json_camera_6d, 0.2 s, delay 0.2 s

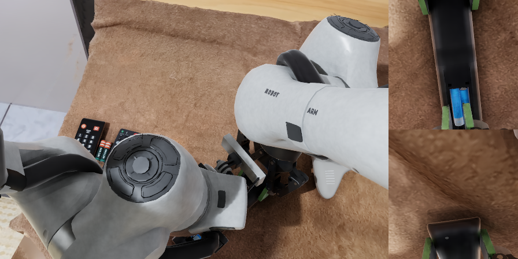R 106 97 779, -26 65 71, 66 66 -36, 49. L 9 154 719, 16 35 92, 66 65 -36, 16. Camera 750, 0 -49 -87
{"right": {"position": [0.106, 0.097, 0.779], "rotation": [0.707, -0.371, 0.602, 0.656, 0.662, -0.363], "gripper": 0.049}, "left": {"position": [0.009, 0.154, 0.719], "rotation": [0.731, -0.671, 0.123, 0.662, 0.655, -0.365], "gripper": 0.016}}

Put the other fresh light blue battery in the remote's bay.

{"right": {"position": [0.114, 0.107, 0.783], "rotation": [0.711, -0.368, 0.600, 0.655, 0.656, -0.375], "gripper": 0.009}, "left": {"position": [0.010, 0.153, 0.720], "rotation": [0.732, -0.670, 0.123, 0.661, 0.654, -0.368], "gripper": 0.016}}
